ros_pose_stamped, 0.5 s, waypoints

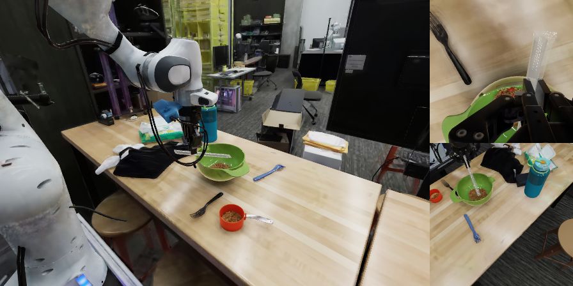R 429 -6 140, -1 0 -100, 42 91 0, 11. Camera -27 -459 497, 70 54 -46, 60 -80 -2
pose: {position: {x: 0.4293, y: -0.0065, z: 0.1400}, orientation: {x: -0.213, y: -0.977, z: 0.000, w: 0.004}}
gripper: {position: 0.0113}

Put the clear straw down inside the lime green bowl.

pose: {position: {x: 0.4418, y: -0.0115, z: 0.1146}, orientation: {x: -0.218, y: -0.972, z: -0.016, w: 0.080}}
gripper: {position: 0.0114}
